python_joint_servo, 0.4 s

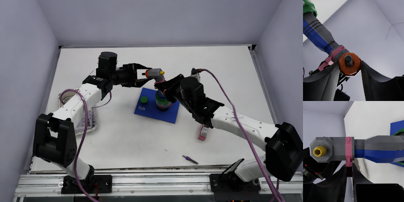R joints 43 81 54 9 13 76, 340 3 230, 82 47 -33, -12 -43 -90, 10. L joints -19 91 68 -10 35 -112, 385 49 249, 47 -76 -44, 75 8 65, 38. Camera -155 47 969, 50 -1 -87, -1 -100 1
right.servo_j([0.745, 1.421, 0.943, 0.149, 0.226, 1.322])
right.gripper.move(0.010)
left.servo_j([-0.329, 1.583, 1.186, -0.173, 0.602, -1.956])
left.gripper.move(0.038)

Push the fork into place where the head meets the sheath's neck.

right.servo_j([0.753, 1.420, 0.941, 0.150, 0.226, 1.321])
right.gripper.move(0.024)
left.servo_j([-0.329, 1.583, 1.186, -0.175, 0.604, -1.956])
left.gripper.move(0.000)
